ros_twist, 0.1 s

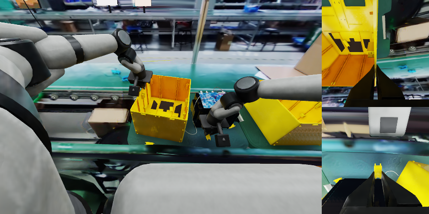R 358 -148 62, -1 0 -100, -4 100 0, 16. L 571 148 157, 29 -7 -95, 21 98 0, 3. Base. Camera 61 61 537, 70 0 -72, 0 -100 0

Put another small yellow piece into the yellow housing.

right_twist: {linear: {x: 0.056, y: 0.104, z: 0.216}, angular: {x: 0.05, y: 0.04, z: 0.08}}
right_gripper: {position: 0.010}
left_twist: {linear: {x: 0.000, y: 0.000, z: 0.000}, angular: {x: 0.00, y: 0.00, z: 0.00}}
left_gripper: {position: 0.000}
cmd_vel: {linear: {x: 0.000, y: 0.000}, angular: {z: 0.00}}
